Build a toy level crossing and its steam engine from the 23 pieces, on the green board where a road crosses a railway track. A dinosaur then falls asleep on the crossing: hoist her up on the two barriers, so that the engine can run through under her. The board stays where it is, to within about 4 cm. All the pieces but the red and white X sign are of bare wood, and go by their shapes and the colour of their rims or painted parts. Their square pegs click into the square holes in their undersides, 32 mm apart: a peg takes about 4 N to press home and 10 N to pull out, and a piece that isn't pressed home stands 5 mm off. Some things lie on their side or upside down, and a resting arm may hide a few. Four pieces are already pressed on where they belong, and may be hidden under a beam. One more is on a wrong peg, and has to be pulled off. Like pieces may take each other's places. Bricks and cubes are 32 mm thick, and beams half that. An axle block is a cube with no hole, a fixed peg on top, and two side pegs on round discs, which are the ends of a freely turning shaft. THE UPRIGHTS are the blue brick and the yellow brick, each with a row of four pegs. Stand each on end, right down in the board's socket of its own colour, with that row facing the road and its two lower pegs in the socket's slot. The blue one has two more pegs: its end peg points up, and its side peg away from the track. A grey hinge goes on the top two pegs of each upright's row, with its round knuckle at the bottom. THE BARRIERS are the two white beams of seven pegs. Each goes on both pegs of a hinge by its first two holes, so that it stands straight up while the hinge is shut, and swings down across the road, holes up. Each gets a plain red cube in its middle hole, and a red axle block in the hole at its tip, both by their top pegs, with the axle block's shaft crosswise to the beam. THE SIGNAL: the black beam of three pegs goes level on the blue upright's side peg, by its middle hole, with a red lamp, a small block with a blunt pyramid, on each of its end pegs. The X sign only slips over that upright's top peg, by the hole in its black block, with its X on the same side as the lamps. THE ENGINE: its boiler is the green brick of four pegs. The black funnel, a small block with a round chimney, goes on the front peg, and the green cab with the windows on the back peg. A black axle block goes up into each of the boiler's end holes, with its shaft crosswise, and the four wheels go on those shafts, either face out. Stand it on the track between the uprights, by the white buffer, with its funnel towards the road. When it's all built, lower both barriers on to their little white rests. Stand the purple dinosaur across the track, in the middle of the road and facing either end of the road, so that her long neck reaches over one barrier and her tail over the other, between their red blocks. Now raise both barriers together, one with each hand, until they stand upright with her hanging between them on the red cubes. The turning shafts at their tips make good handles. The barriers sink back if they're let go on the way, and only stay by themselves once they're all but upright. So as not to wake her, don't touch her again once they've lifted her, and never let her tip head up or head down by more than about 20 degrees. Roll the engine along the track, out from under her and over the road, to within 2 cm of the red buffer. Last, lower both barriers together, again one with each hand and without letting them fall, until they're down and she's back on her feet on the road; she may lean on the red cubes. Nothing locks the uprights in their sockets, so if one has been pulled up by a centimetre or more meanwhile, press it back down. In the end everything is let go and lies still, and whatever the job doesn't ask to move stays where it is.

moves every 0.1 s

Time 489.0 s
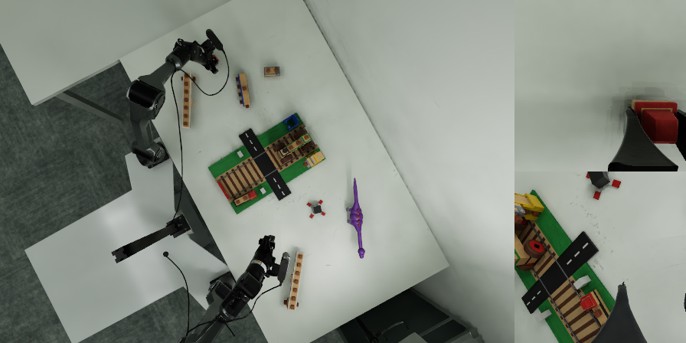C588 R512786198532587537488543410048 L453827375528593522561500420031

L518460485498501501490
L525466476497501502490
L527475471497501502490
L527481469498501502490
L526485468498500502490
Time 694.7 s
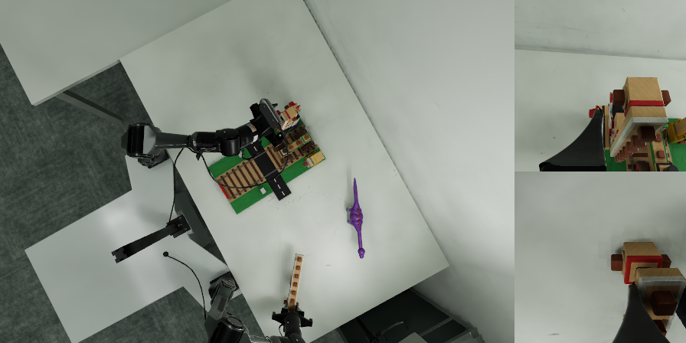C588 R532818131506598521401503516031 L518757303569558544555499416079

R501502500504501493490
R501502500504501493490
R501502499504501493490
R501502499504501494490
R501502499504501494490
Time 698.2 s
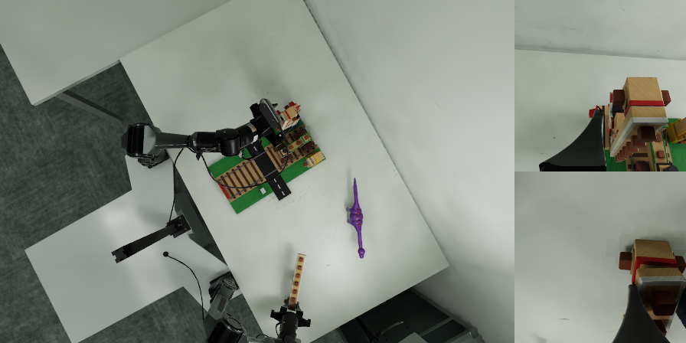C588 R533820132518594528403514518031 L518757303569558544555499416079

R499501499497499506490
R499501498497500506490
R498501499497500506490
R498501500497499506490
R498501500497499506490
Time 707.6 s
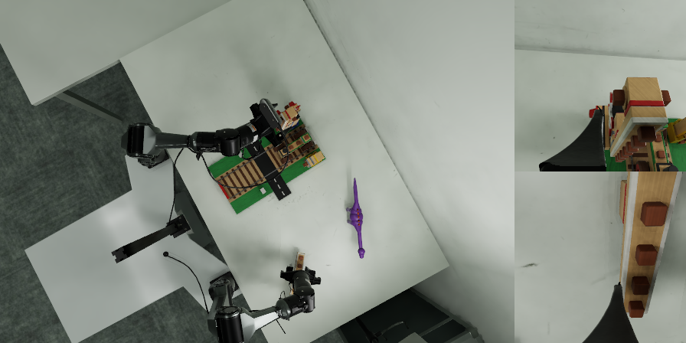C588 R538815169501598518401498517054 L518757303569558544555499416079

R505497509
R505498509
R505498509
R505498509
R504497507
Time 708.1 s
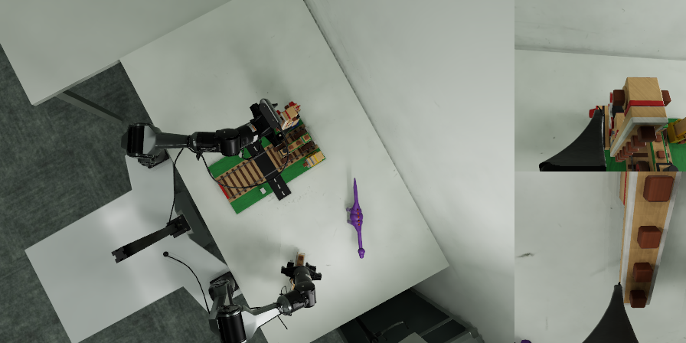C588 R539815173501598518401498517054 L518757303569558544555499416079

R504497504
R504497501
R504497500
R503497500
R503497500
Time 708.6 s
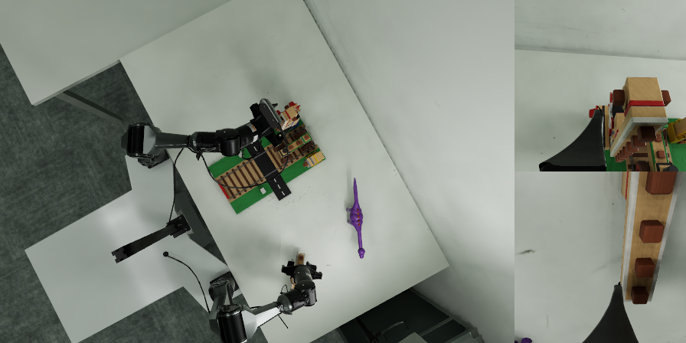C588 R539815173502598518401499517054 L518757303569558544555499416079

R502498500
hold
hold
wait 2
R501505499
R503509498501501500500
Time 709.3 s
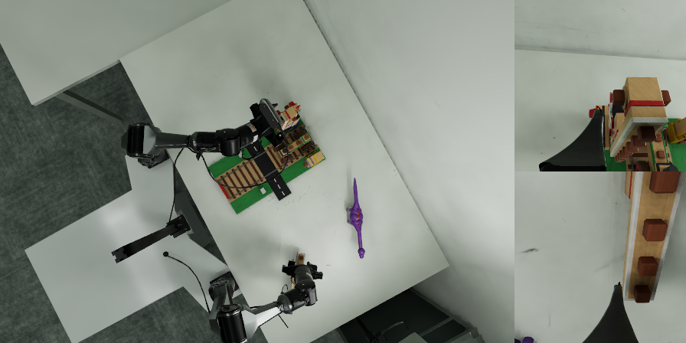C588 R540815173503598517401500517054 L518757303569558544555499416079

R504515498
R503519499
R500519500
R499517502
R498514502
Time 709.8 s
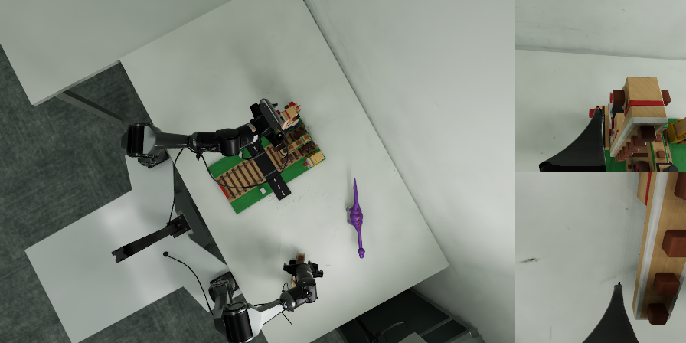C588 R542821173503599517401501517054 L518757303569558544555499416079

R498513503
R498509502
R498506501
R497504501
R497503501
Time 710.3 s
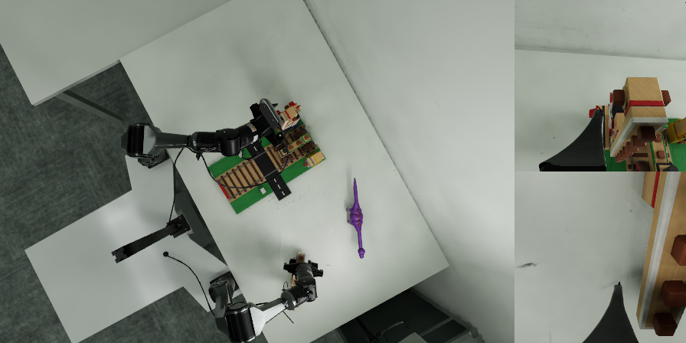C588 R542823173504599517402501517054 L518757303569558544555499416079

R496503501501500501460
R496503501501500501460
R497503501501500501461
R498502501501500501470
R498502501501500501470
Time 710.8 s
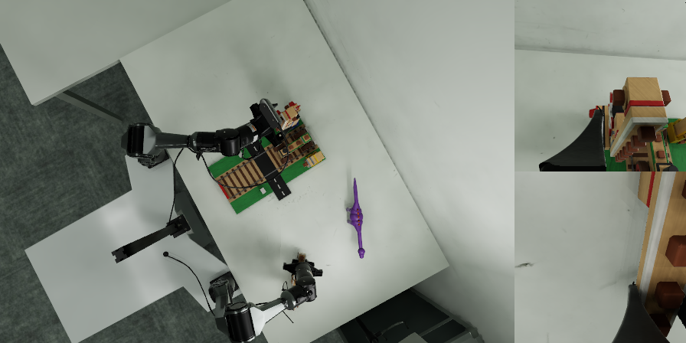C588 R541823173503598517401500517031 L518757303569558544555499416079

R498502501501500501470
R498490501
R498479500
R505471507501498497490
R514464514503495493490
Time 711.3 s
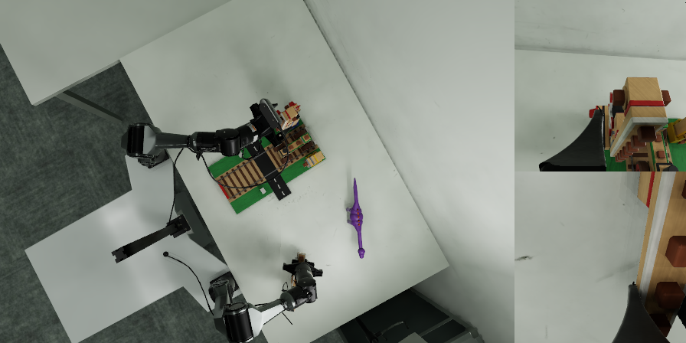C588 R542820175503598519401500516031 L518757303569558544555499416079

R520466524504490488490
R520470531505485486490
R519475535505482484490
R520477537505481482490
R520478539505481481490
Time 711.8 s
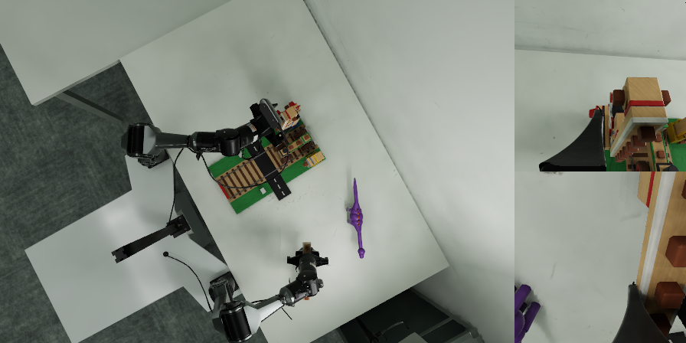C588 R547813187513595528401515496031 L518757303569558544555499416079

R519479540504481480490
R518480541504481480490
R517481541504481480490
R515482541504481480490
R514482541504481480490
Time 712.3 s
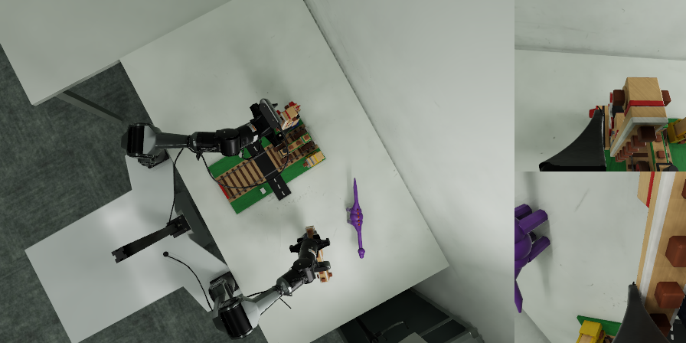C588 R551810203525589538411537472031 L518757303569558544555499416079

R512482542503482479490
R511483542503482479490
R509483540502483479490
R508483538502484479490
R507483536501485479490
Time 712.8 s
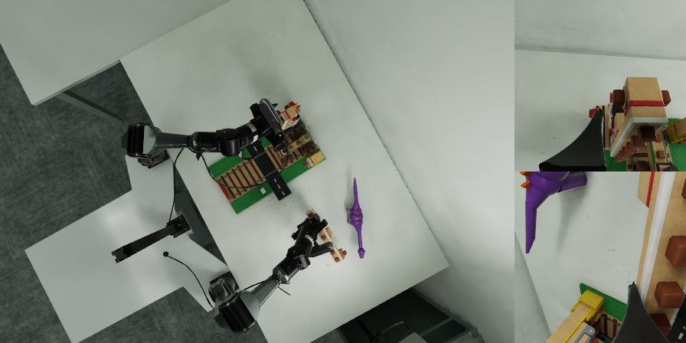C588 R552808219534581548431556455031 L518757303569558544555499416079

R506483535501486480490
R504484535500486479490
R503484536500486477490
R502483536499486476490
R501483536499486475490
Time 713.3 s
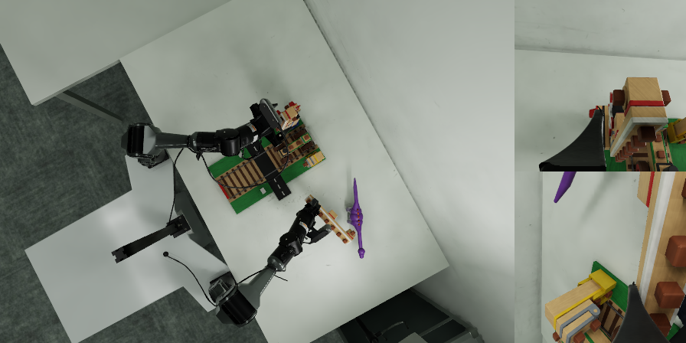C588 R552806233543571555457570443031 L518757303569558544555499416079

R499483535498487475490
R498482535498487474490
R496481534498488474490
R495480534497487473490
R494480532497487473490
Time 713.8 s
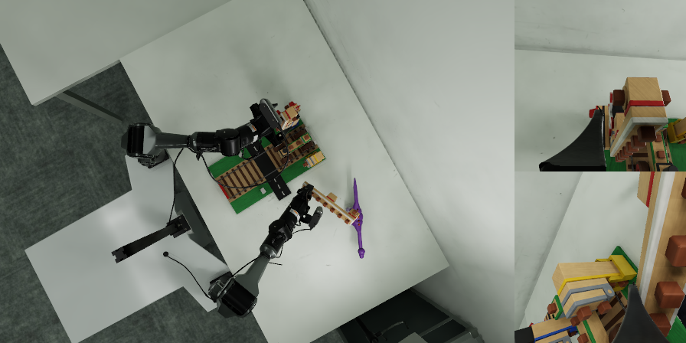C588 R548804246552560561489575435031 L518757303569558544555499416079

R494480530498489474490
R493480527498491476490
R493480525497491475490
R493480523496492476490
R493481521497493477490
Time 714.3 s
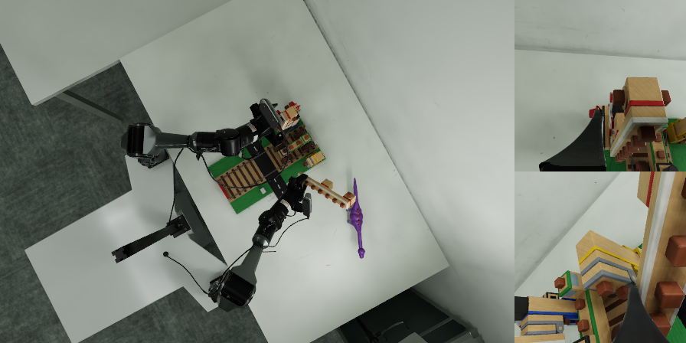C588 R544803255559549564518570430031 L518757303569558544555499416079

R493482519496494477490
R493482517496495477490
R493482516495496477490
R493482515495496478490
R493483514495497478490
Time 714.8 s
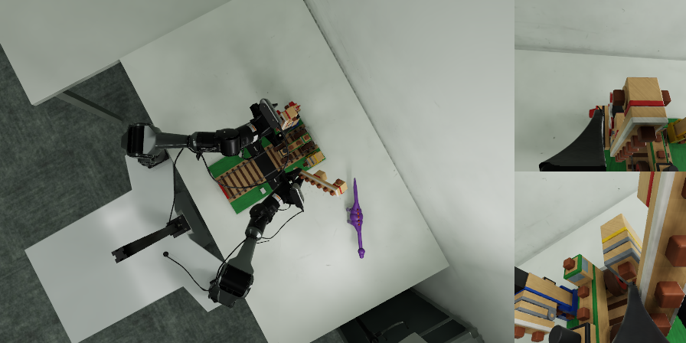C588 R540802260566539564539555426031 L518757303569558544555499416079

R493483513494497478490
R493484512494498478490
R493484511494499478490
R494484510493499478490
R494485509492500477490
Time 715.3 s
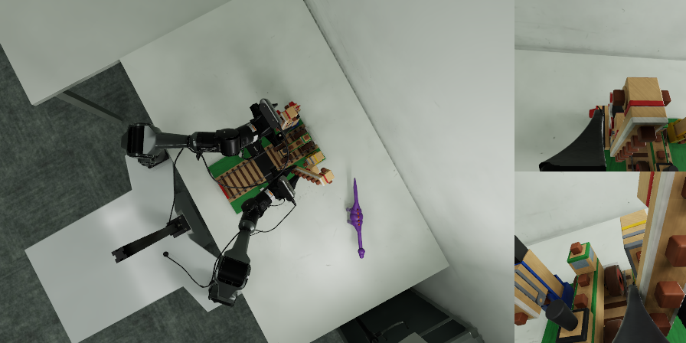C588 R536803263573530562553532422031 L518757303569558544555499416079

R496486509492501478490
R497487509492501478490
R502490508492502480490
R506491508493503482490
R509491507496503487490
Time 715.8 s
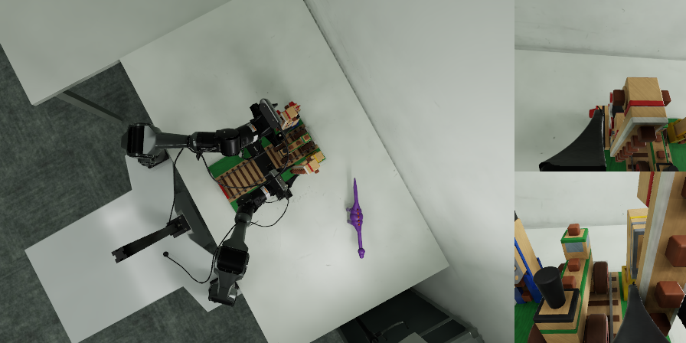C588 R536807264580523556556505417031 L518757303569558544555499416079

R510489506499503491490
R509488506502502495490
R508487506503501496490
R508487506503501496490
R510487506503501496490
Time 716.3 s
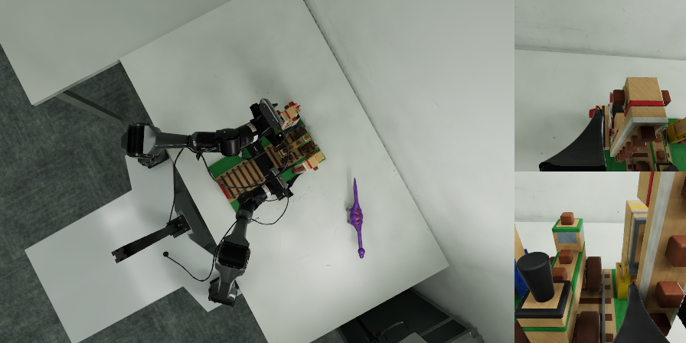C588 R537810264582523553555499416031 L518757303569558544555499416079

R510487505503502496490
R508485505504501496490
R506483506504501496490
R505481506505500497490
R504480506505500497490
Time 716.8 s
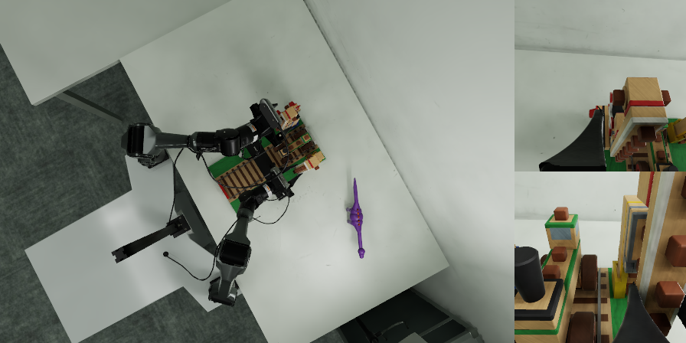C588 R538811264583523552553498415031 L518757303569558544555499416079

R504481506505500497490
R504481506505500497490
R504483505504500497490
R502487503503499498490
R501490502
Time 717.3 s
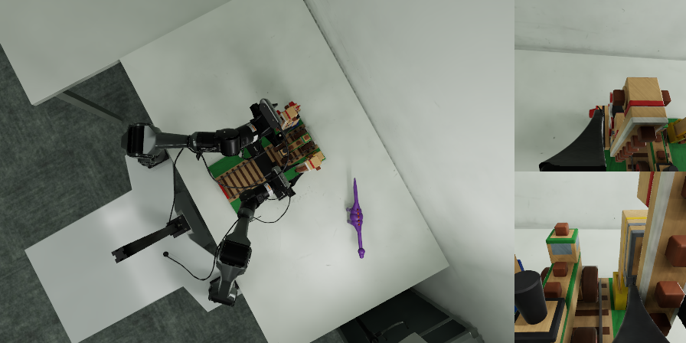C588 R540808265583520552553500415031 L518757303569558544555499416079

R500494502
R499498502
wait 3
R500500501
R500499501
R501499501499501501490
R501499502
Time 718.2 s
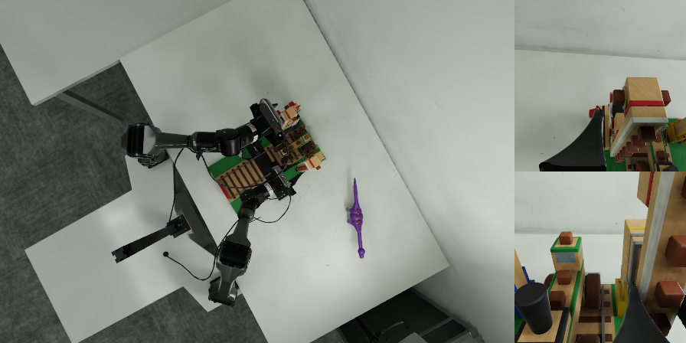C588 R540806266583518553553500415031 L518757303569558544555499416079

hold
R501502501498501503490
R501503500498501503490
R501503500498500503490
R501503500498500503490
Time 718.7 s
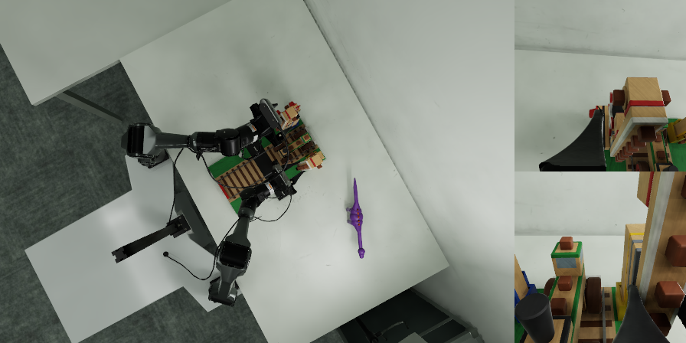C588 R540805266583519552553500415031 L518757303569558544555499416079

R501504499498500502490
R501504499
R500504499
R500504499
R500503499
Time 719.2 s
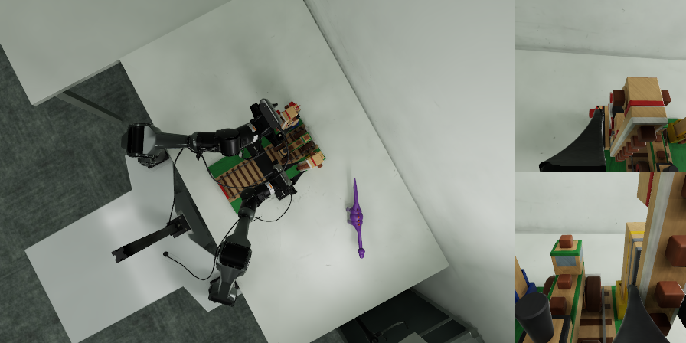C588 R541805266583520552553500415031 L518757303569558544555499416079

R500502499
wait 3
R501501499
R501502498499501499490
R501502498
R500502499
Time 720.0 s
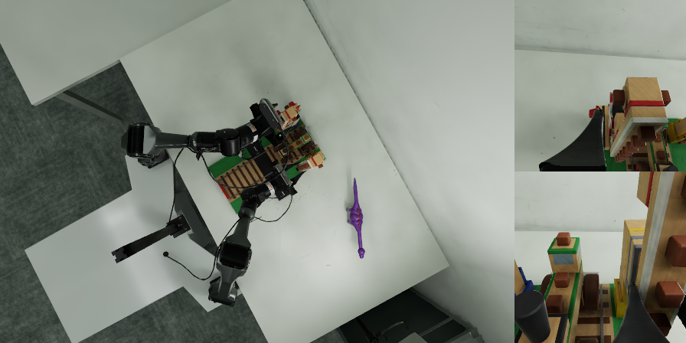C588 R541806266583521551553499415031 L518757303569558544555499416079

hold
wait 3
R499502501500500500490
R499503501
R499503501
hold
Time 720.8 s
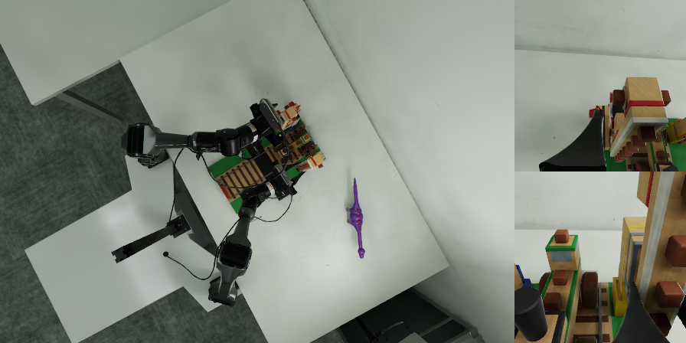C588 R541806266583521551552499415031 L518757303569558544555499416079

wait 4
R500499501
R500498501
R500499501
R500500501
R501501501
R502501501
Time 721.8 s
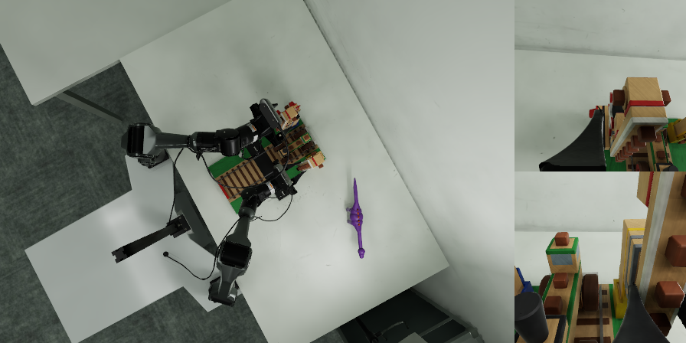C588 R541806266584521551552499414031 L518757303569558544555499416079

hold
R500500502
R500500502
hold
R501501502
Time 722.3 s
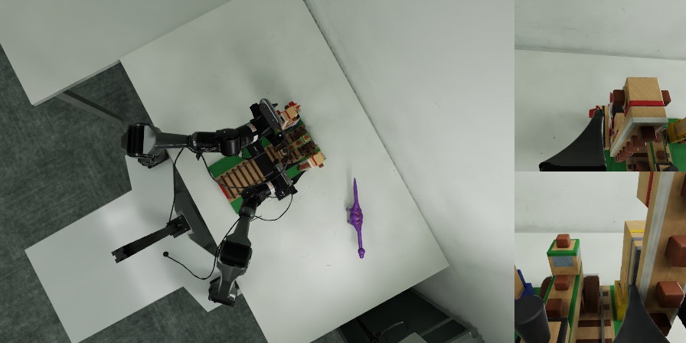C588 R541806267584521551552500414031 L518757303569558544555499416079

R501501502
R501501502
R502502501
R503502502
R503501502
R503501503
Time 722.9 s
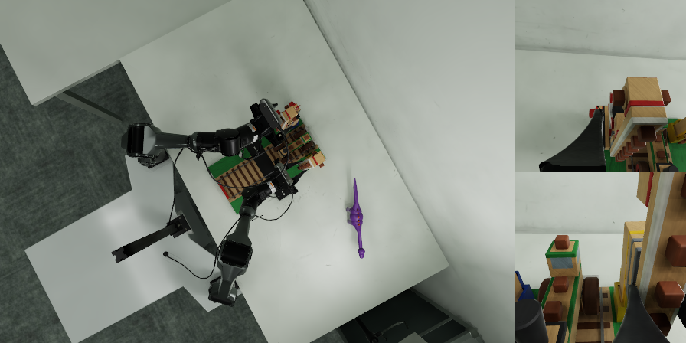C588 R542806267584520550552499414031 L518757303569558544555499416079

R502501503
R501501502
R500501502
R500501502
R500501502
hold
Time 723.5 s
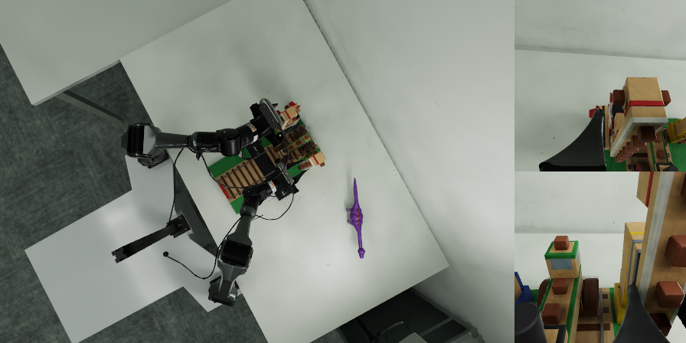C588 R543806267584521550552499414031 L518757303569558544555499416079

hold
R503499501
R505498501501500500490
R508497500
R510495500
R509496500
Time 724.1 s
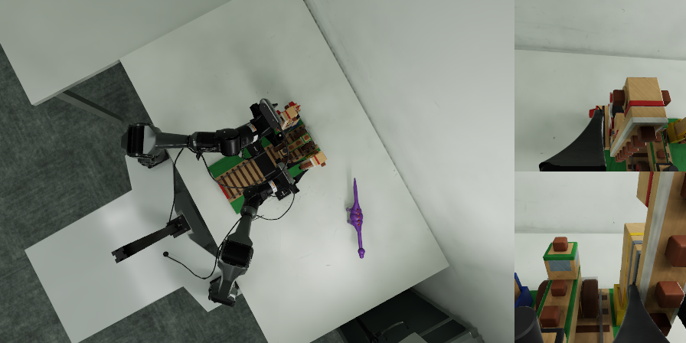C588 R543806267584521550552499414031 L518757303569558544555499416079

R510495500502501499490
R511494499503501498490
R510494499503501496490
R508494500504501495490
R508494499505501495490
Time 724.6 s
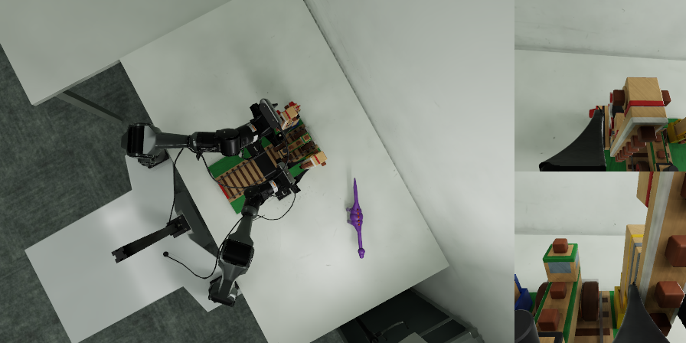C588 R544806268584519551552499415031 L518757303569558544555499416079

R507494499505501495490
R507494498504502495490
R507494498503502496490
R508493498502502498490
R510493498501502500490
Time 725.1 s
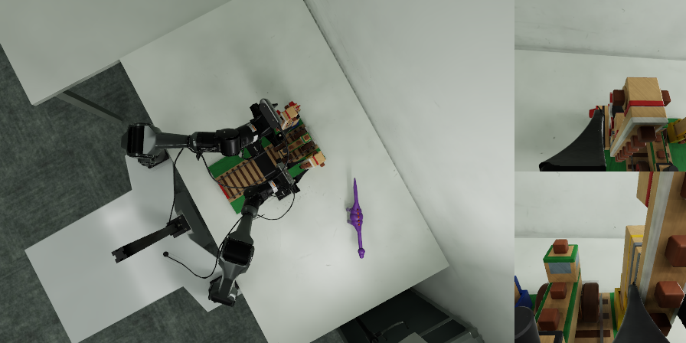C588 R544806268584517551552499415031 L518757303569558544555499416079

R509493498500502501490
R509493498499502502490
R509493498
R509493497
R509493498
